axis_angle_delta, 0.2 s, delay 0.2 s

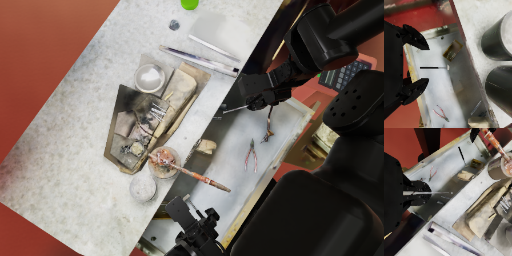R 184 -303 18, 21 21 -96, 72 -69 1, 4. L 145 98 -65, 13 -5 -99, -34 -94 0, 90. Camera 212 8 875, 10 -17 -98, -86 -51 0

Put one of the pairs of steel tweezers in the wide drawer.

right position: -2.2 2.9 -5.6; rotation: 0.04 0.03 1.00 11.4; gripper: 0.0
left position: 0.0 0.0 0.0; gripper: 9.0
